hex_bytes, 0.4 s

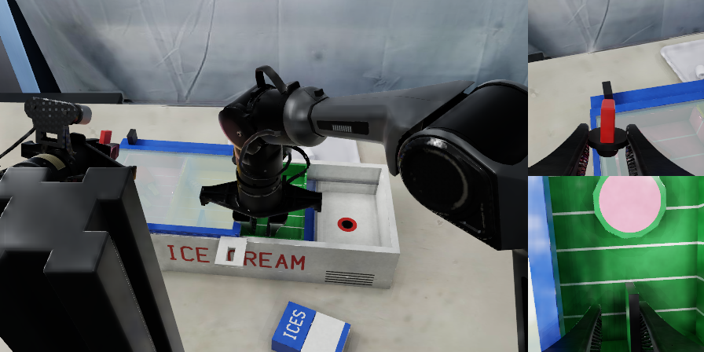R -1 514 467, 5 99 17, 99 -3 -11, 23. L -246 447 566, 19 40 90, 97 10 -24, 25. Camera 592, 0 66 75, 100 0 0

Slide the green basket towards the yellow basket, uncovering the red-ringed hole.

7F57FF808800800800C80800800800800800800DAE
